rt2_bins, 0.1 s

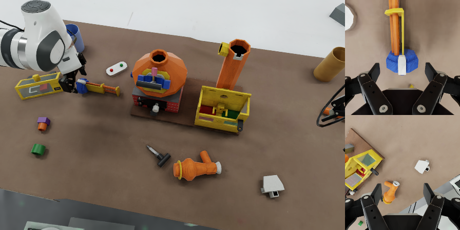R 399 -329 300, 7 24 -97, -74 -64 -22, 75. L 572 450 46, 0 4 -100, -100 3 0, 84. Camera 140 4 763, 45 8 -89, 19 -98 1

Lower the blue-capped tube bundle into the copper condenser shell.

0 128 128 128 128 128 128 36 128 128 125 128 128 128 10
